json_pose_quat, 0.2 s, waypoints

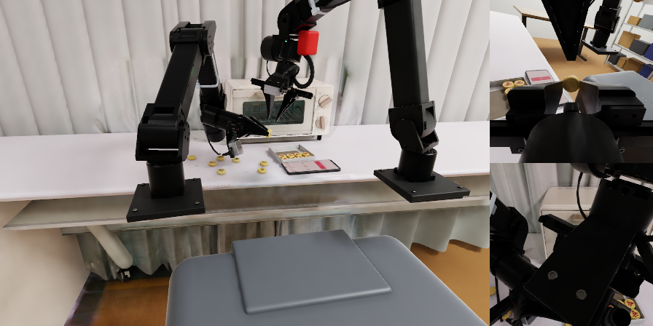R 279 -19 156, -11 27 -96, -52 -84 -17, 22. L 277 1 111, -52 -84 -17, -85 48 24, 25. Camera -470 174 352, 91 -14 -40, -15 -99 0
{"right": {"position": [0.279, -0.019, 0.156], "rotation": [0.114, -0.954, 0.263, 0.091], "gripper": 0.022}, "left": {"position": [0.277, 0.001, 0.111], "rotation": [0.597, 0.451, -0.618, 0.241], "gripper": 0.025}}

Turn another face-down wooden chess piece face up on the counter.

{"right": {"position": [0.278, -0.010, 0.127], "rotation": [0.115, -0.954, 0.263, 0.090], "gripper": 0.023}, "left": {"rotation": [0.597, 0.450, -0.618, 0.241], "gripper": 0.014}}
